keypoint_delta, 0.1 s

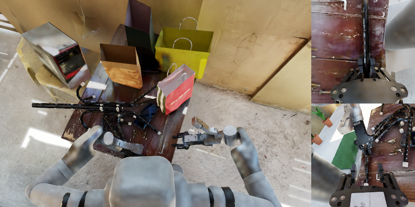R 104 1117 243, -96 30 -2, 11 43 90, 41. L -94 1264 203, 55 82 -16, -22 -4 -97, 13. Camera 1284, 1 93 36, 100 -1 0

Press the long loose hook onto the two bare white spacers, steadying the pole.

R500500500500502504500498496 L500500500503501514497500487
